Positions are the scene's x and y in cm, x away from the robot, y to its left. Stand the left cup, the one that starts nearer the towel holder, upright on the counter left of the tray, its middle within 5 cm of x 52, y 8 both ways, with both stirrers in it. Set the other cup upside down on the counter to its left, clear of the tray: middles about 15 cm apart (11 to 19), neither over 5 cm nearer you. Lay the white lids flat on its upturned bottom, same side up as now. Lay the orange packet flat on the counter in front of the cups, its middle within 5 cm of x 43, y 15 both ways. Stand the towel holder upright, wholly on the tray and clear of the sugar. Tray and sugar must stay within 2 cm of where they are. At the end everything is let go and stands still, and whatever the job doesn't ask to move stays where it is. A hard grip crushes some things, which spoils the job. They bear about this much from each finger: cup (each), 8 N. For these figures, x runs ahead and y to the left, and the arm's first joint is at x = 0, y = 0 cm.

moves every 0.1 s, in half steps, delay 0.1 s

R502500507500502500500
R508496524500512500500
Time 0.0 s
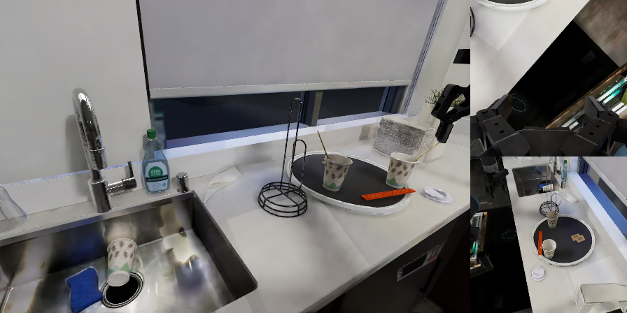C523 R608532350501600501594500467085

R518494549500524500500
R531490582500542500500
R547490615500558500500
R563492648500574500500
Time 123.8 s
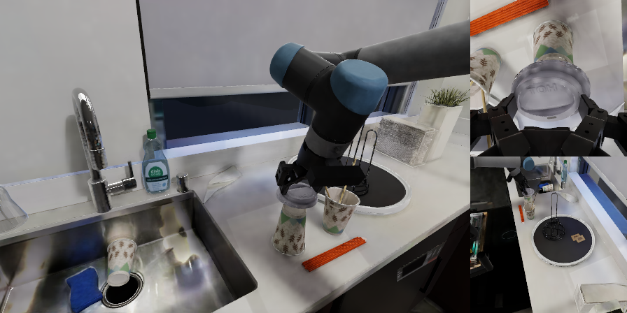C523 R539572369494591542401500487070

R498520496
R498520496
R498518496
R500516497
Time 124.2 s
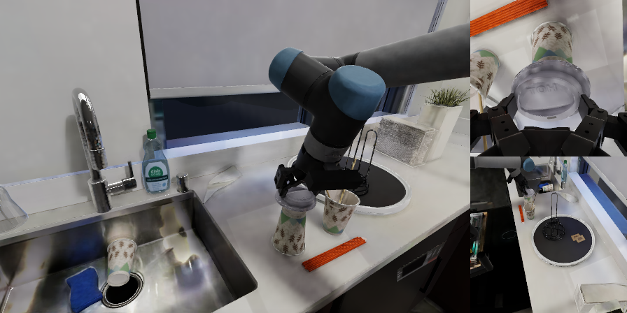C523 R538574369494591542401500487070

R500516497
R500514497
R500514497
R500512497
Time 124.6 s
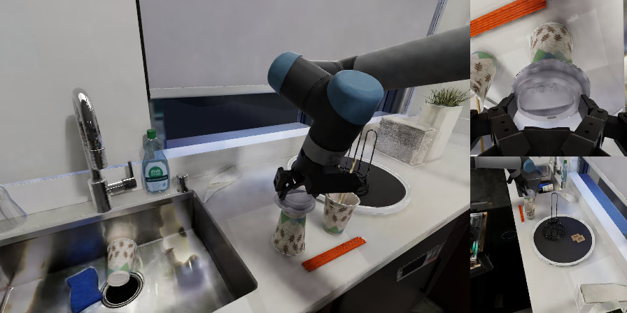C523 R538575369494591542401500487070

R500512497
R500512497
R500512497
R500512497
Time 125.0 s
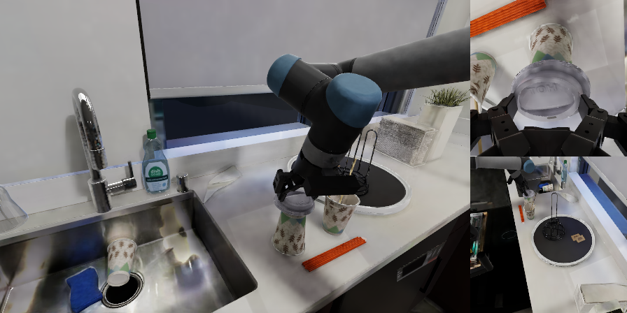C523 R538576369494591542401500487070

R500512497
R500510497
R501510496
R501510496
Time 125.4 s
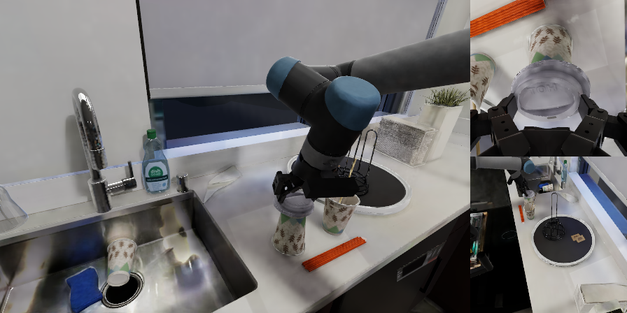C523 R538577369494591542401500487070

R501510496
R500508497
R500508497
R500506497
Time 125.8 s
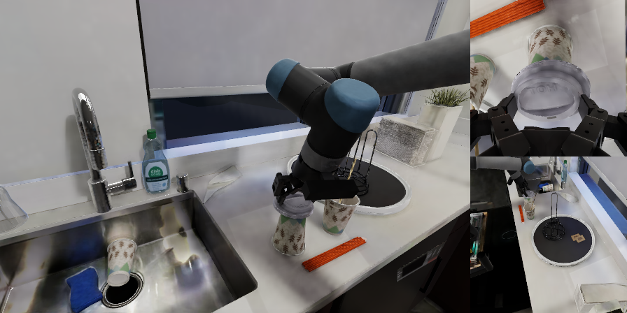C523 R538578369494591542401500487070

R501504499
R503504497
R503502497
R503502497
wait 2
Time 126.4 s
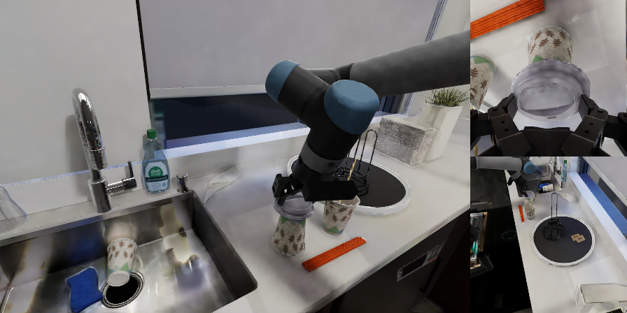C523 R538579368494591542401500487070

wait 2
R499498501500500500515
R499498501500500500515
R499498501500500500515
R499498501500500500515
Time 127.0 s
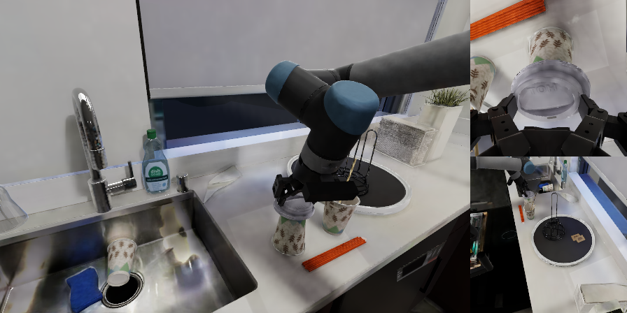C523 R538579368495591542401500487070

R499500501500500500515
hold
hold
hold
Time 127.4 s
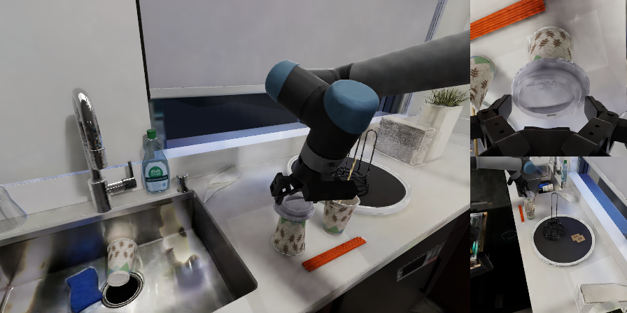C523 R538579368495591542401500487085

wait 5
R501476499
R501454499
R501418493
R501390487
R502370480
R504356474
